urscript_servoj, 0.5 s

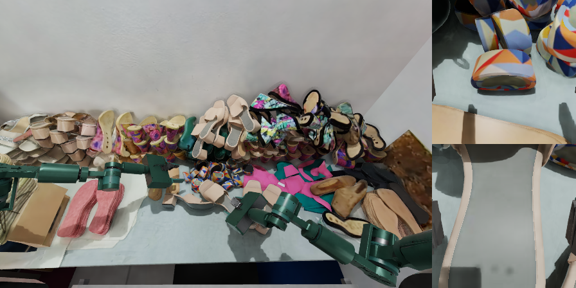R joints -88 85 48 -104 -8 68 10, 345 -73 73, 47 33 -82, 73 -67 14, 70. L joints 37 51 11 -81 -42 7 -21, 501 181 83, 30 -67 -68, -92 -39 -2, 80. Torso joints 19. Base. Camera 60 -1 837, 64 0 -77, 0 -100 0
servoj([-1.5426, 1.4830, 0.8439, -1.8068, -0.1463, 1.1902, 0.1694]) # right
rq_move(32) # right
servoj([0.6430, 0.8975, 0.1879, -1.4058, -0.7415, 0.1172, -0.3663]) # left
rq_move(0) # left
set_torso([0.019])
set_base([0.000, 0.000, 0.0000])

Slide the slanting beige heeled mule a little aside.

servoj([-1.5340, 1.4910, 0.8483, -1.7585, -0.1454, 1.1531, 0.1694]) # right
rq_move(36) # right
set_base([0.000, 0.000, -0.0002])
